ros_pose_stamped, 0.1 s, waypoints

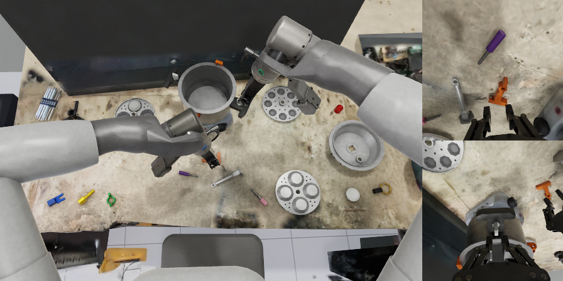R 510 -82 171, 11 23 -97, -91 41 0, 14. L 389 -4 45, 6 -24 -97, 90 43 -5, 24. Camera 146 0 849, 34 0 -94, 0 -100 0
right_pose: {position: {x: 0.5102, y: -0.0818, z: 0.1712}, orientation: {x: -0.537, y: 0.834, z: 0.068, w: 0.109}}
right_gripper: {position: 0.0137}
left_pose: {position: {x: 0.3893, y: -0.0041, z: 0.0450}, orientation: {x: 0.528, y: 0.840, z: -0.085, w: 0.090}}
left_gripper: {position: 0.0237}

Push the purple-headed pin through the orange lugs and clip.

right_pose: {position: {x: 0.5105, y: -0.0817, z: 0.1714}, orientation: {x: -0.536, y: 0.834, z: 0.068, w: 0.110}}
left_pose: {position: {x: 0.3865, y: 0.0079, z: 0.0450}, orientation: {x: 0.395, y: 0.911, z: -0.070, w: 0.093}}
left_gripper: {position: 0.0221}
